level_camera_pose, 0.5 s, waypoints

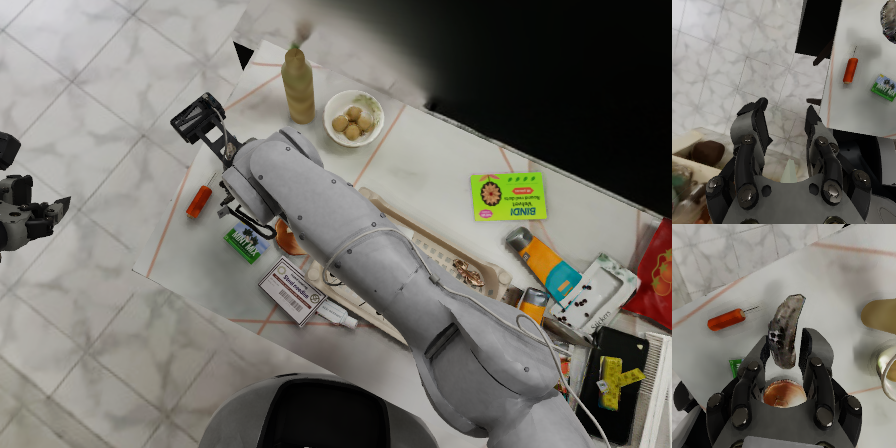R -144 825 273, -31 89 34, 74 0 67, 36. L -396 727 191, 14 82 56, 97 0 -24, 40. Camera 888, 0 98 21, 100 0 0
R464706318469589534574500567036 L401682298514582556597500476040

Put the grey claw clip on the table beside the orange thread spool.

R463714318469589534574500567000 L401682298514582556597500476041
